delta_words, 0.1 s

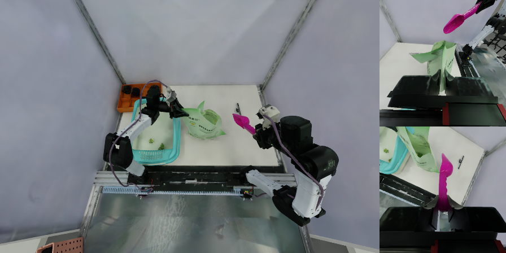R 268 570 276, -25 61 75, 90 -14 42, 20. L -35 684 466, 99 3 -11, -10 -12 -99, 10. Camera 970, -3 87 49, 100 3 0

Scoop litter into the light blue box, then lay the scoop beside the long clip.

R left 2 down 3 near 1 tipnear 1 ccw 1 close 20 L left 22 down 4 away 13 tipnear 1 ccw 4 close 10
